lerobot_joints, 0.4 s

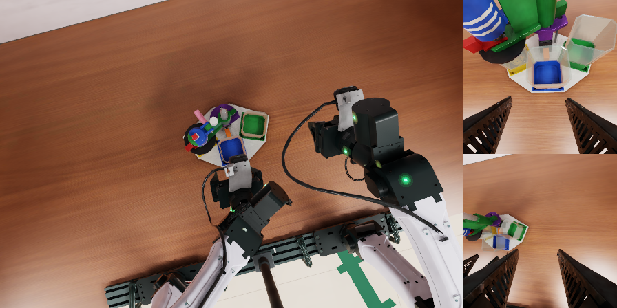R joints 5 71 62 -50 -6 10, 303 -205 201, 51 13 -85, -1 -99 -16, 60. L joints -58 92 49 -26 -34 -47, 250 20 75, 64 3 -77, -6 -99 -9, 81. Camera 263 22 888, 4 -1 -100, -26 -97 0
{"right_j1.pos": 4.9, "right_j2.pos": 70.7, "right_j3.pos": 61.9, "right_j4.pos": -50.4, "right_j5.pos": -5.6, "right_j6.pos": 9.9, "right_grip.pos": 63, "left_j1.pos": -58.4, "left_j2.pos": 92.5, "left_j3.pos": 48.8, "left_j4.pos": -25.7, "left_j5.pos": -33.7, "left_j6.pos": -46.7, "left_grip.pos": 87}

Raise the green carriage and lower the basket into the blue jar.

{"right_j1.pos": 4.9, "right_j2.pos": 70.7, "right_j3.pos": 61.9, "right_j4.pos": -50.4, "right_j5.pos": -5.6, "right_j6.pos": 9.9, "right_grip.pos": 64, "left_j1.pos": -45.0, "left_j2.pos": 81.2, "left_j3.pos": 67.2, "left_j4.pos": -42.1, "left_j5.pos": -15.4, "left_j6.pos": -17.2, "left_grip.pos": 62}
